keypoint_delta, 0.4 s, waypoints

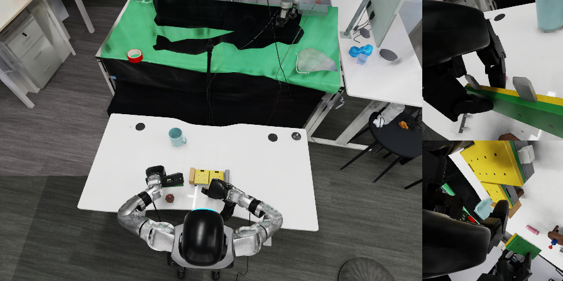R 40 1171 405, 2 92 40, -100 0 6, 89, tips -15 31 131, -16 135 130, -48 45 63. L -215 1157 438, 4 97 -22, -4 -22 -97, 14, tips 6 -80 128, 8 -97 128, -40 -46 63. Camera 1255, 1 86 51, 100 -2 0

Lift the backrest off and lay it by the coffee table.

R498501501509499498496501499t500501500i500500500 L492522483466510548463498522i500500500
